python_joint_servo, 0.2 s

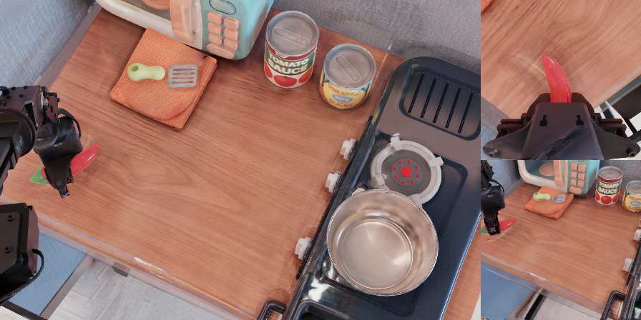R joints 33 13 28 0 48 74, 243 159 46, -1 0 -100, -68 -74 1, 21. Camera 38 -182 854, 35 18 -92, 45 -89 0
arm.servo_j([0.569, 0.221, 0.495, 0.003, 0.842, 1.299])
arm.gripper.move(0.021)

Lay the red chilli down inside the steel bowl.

arm.servo_j([0.490, 0.175, 0.533, 0.011, 0.855, 1.152])
arm.gripper.move(0.000)
